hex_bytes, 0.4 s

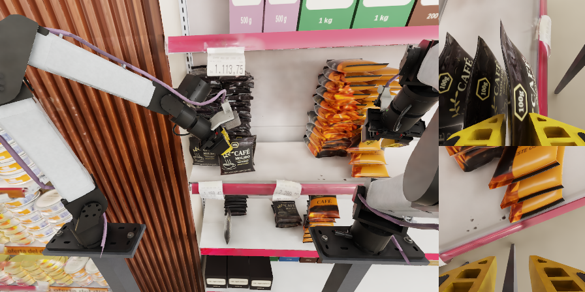R 398 253 429, 19 87 46, 92 0 -39, 26. L 15 289 493, 71 68 17, 8 16 -98, 17. Camera 801, -2 50 86, 100 4 0

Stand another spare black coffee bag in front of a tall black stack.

800800800800800800BA471983F94A7787507D0FFF
